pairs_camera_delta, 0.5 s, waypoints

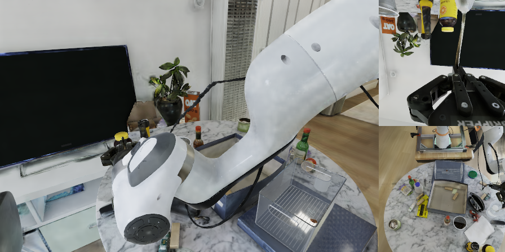R -196 54 602, -39 -30 87, -92 22 -33, 7. Camera 587, -2 -89 -45

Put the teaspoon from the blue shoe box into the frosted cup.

position x=-2 y=+53 z=+26 rotation rx=+1.1 ry=-1.1 rz=+1.2 grip=-7
